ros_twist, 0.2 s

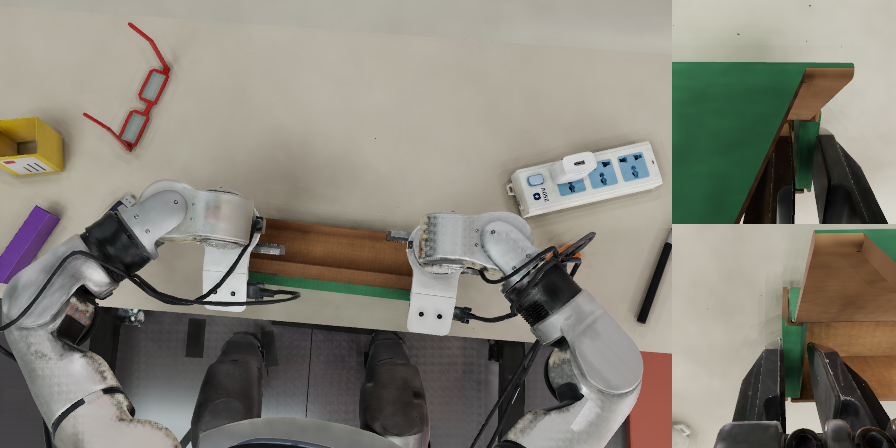R 269 -106 27, 6 0 -100, -2 100 0, 13. L 255 122 24, 6 0 -100, -3 100 -1, 9. Camera 132 -12 852, 19 3 -98, 14 -99 0

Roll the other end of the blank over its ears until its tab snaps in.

right_twist: {linear: {x: 0.001, y: -0.004, z: 0.001}, angular: {x: 0.00, y: 0.00, z: -0.02}}
right_gripper: {position: 0.002}
left_twist: {linear: {x: 0.000, y: 0.000, z: 0.000}, angular: {x: 0.00, y: 0.00, z: 0.00}}
left_gripper: {position: 0.000}
